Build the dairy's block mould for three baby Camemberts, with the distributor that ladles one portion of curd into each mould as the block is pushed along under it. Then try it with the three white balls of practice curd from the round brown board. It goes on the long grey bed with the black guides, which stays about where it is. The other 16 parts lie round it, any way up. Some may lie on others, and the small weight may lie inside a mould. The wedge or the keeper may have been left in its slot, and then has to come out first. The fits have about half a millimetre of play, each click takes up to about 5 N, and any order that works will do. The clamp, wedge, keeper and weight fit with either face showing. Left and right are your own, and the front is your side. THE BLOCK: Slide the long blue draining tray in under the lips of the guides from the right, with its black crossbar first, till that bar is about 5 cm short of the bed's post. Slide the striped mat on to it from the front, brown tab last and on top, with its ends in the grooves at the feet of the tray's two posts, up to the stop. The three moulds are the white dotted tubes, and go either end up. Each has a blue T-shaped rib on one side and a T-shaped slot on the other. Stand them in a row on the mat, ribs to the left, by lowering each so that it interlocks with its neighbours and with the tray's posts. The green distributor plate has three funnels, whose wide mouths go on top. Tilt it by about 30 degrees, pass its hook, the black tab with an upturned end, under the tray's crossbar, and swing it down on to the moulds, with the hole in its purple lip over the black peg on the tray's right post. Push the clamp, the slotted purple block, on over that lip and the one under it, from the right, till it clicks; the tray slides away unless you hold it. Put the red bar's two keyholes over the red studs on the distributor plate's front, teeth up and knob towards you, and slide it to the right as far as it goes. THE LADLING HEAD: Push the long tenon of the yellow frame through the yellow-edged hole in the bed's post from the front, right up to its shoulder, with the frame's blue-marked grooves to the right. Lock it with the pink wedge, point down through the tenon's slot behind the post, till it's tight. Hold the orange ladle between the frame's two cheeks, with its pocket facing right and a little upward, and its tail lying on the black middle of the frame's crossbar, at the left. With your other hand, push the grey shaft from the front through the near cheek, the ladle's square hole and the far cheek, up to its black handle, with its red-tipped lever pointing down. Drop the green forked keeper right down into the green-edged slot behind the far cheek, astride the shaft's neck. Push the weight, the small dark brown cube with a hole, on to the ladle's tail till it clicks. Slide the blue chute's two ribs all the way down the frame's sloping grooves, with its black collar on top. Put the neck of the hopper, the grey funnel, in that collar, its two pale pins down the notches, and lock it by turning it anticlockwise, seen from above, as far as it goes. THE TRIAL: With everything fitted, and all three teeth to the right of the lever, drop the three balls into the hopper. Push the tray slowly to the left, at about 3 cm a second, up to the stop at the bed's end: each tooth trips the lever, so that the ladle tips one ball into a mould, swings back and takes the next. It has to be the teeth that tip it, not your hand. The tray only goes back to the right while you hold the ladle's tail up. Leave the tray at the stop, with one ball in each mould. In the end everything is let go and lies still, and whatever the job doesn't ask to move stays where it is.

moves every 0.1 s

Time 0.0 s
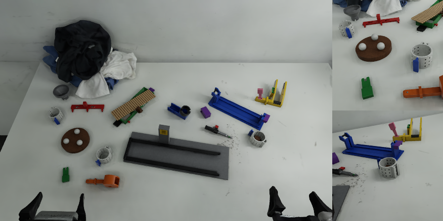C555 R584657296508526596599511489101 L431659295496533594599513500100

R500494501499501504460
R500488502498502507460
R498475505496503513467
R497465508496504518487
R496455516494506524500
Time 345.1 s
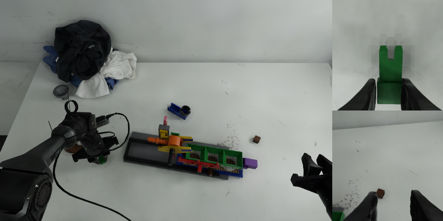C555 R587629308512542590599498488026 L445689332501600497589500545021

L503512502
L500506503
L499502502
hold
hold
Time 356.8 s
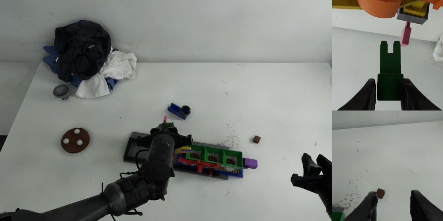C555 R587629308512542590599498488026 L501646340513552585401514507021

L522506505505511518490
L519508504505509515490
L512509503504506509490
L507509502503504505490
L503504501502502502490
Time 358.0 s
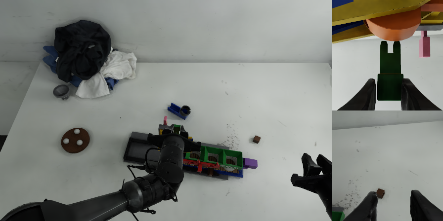C555 R587629308512542590599498488026 L507651342514550585402498518021

hold
hold
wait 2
L498500501501499500490
L496500503502499500490
L496501503
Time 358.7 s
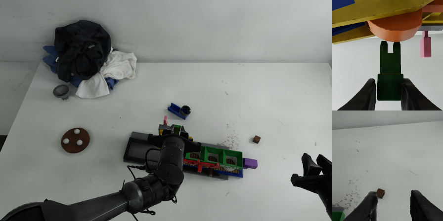C555 R587629308512542590599498488026 L507651342514550586402498518021

L496502502
L497503502
L497503502
L497502502
L497502502
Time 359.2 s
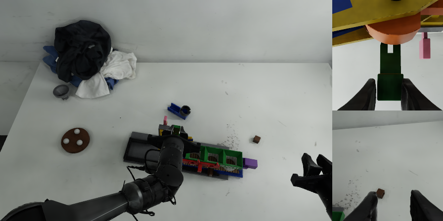C555 R587629308512542590599498488026 L507651342515549586402498518021

L497502502
L498501502
L498501502
L498501502
L498500502
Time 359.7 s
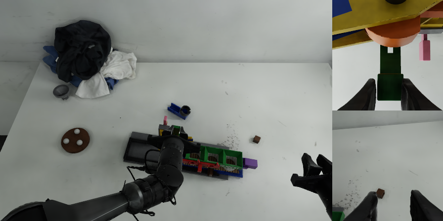C555 R587629308512542590599498488026 L507652342514549586402497518021

L498500501
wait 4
L498499501
L497499501501498500490
L497500501
L497499501
L498501501
L499503500
L499504500
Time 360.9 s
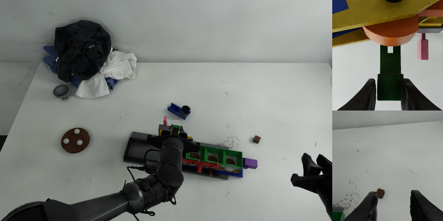C555 R587629308512542590599498488026 L506652342514548586401498517021

L499504500
L499504500
L500504500
L499504500
L499505500
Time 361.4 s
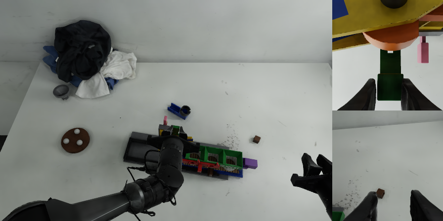C555 R587629308512542590599498488026 L506653342513548587401498516021

L499506500
L500500500500500500490
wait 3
L500498500
L499496500
L499495501
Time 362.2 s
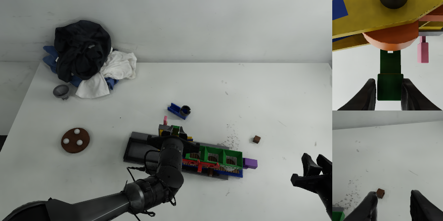C555 R587629308512542590599498488026 L506653342513548587401498517021

L499494501501499500490
L500494500500499499490
L500494500
L500494500499500500490
L500493500
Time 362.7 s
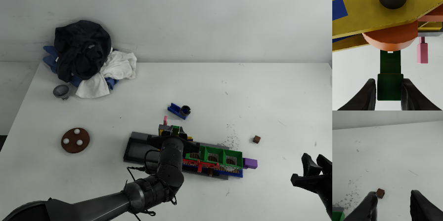C555 R587629308512542590599498488026 L506653342513549586401497516021

L500494500
L500497500
L500498500
hold
hold
hold
L500498500
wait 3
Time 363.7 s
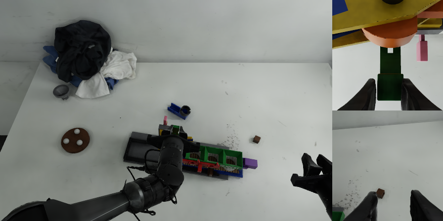C555 R587629308512542590599498488026 L506652342513549586401497516021

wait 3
L500502500
L500503500
L500504500
L500505500
L500507500
L500508499
